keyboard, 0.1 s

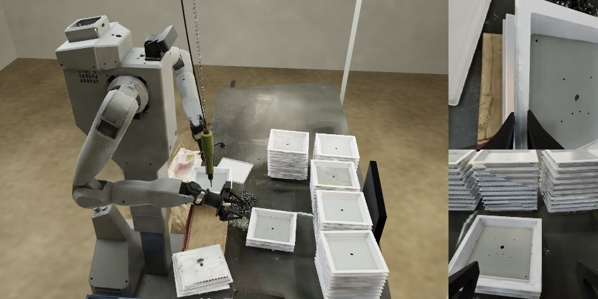R 65 1140 1238, 94 34 -8, -9 1 -100, 89. L -65 1243 1664, 31 85 -43, -5 -44 -90, 12. Camera 1349, 0 56 83, 100 0 0

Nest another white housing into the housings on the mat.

L> x12
